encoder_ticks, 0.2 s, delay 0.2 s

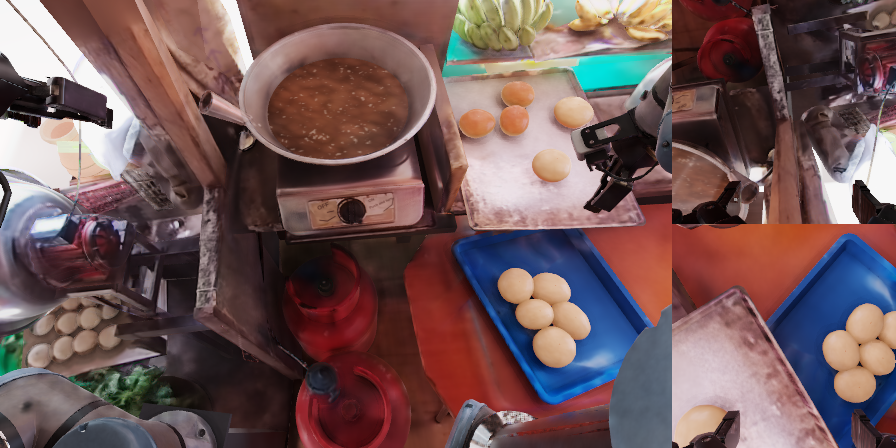R joints 66 -86 112 -115 -90 -90, 495 -382 245, 0 0 -100, -92 40 0, 87. L joints 73 -125 113 -103 -81 -16, 377 372 498, 46 1 -89, -3 100 0, 88. Camera 80 -1 842, 46 10 -88, 11 -99 -5
2801,1071,3317,735,1019,1025,87,2880,621,3329,877,1121,1869,88

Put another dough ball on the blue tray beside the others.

2821,1310,2927,887,1019,1020,87,2880,621,3329,877,1121,1869,88
